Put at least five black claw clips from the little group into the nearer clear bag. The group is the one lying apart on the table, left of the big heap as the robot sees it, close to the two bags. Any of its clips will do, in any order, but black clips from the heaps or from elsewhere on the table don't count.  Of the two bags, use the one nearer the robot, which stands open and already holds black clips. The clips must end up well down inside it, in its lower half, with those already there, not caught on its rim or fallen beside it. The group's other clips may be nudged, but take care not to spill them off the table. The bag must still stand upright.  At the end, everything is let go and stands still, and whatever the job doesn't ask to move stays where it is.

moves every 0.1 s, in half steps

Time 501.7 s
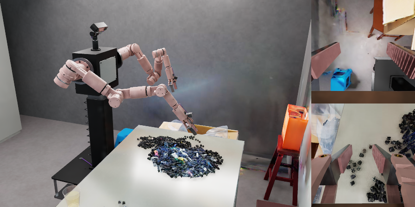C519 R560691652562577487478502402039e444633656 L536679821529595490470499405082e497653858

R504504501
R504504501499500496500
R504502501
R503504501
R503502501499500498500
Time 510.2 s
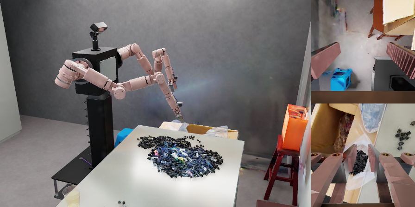C519 R543688690547588500497501400022e444627667 L536679821529595490470499405082e497653858

R505476485500504500500
R504482488500504500500
R502492493
hold
hold
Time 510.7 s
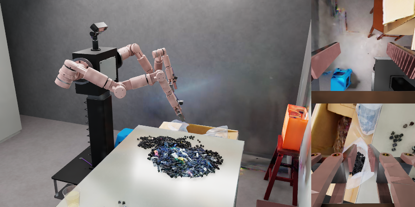C519 R543685688547588499494501400022e445625665 L536679821529595490470499405082e497653858

hold
R514522450500502500500e502512476
R537564351500508500500e505524430
R533570329500512500500e505524422
R510532414500508500500e501512460
R500506483
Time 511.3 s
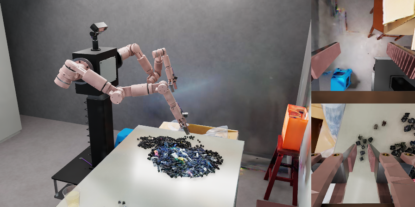C519 R549695661547588496488502401022e446628654 L536679821529595490470499405082e497653858

hold
hold
hold
R500512500
R500524500
R498522501
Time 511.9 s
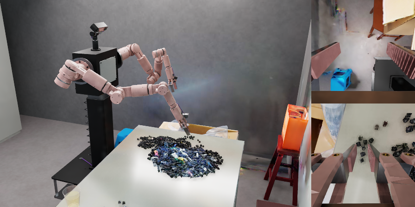C519 R550697661548588496488502401022e445629654 L536679821529595490470499405082e497653858

R498520501
R500520500
R500514500
R499510498
R499506498500500500479
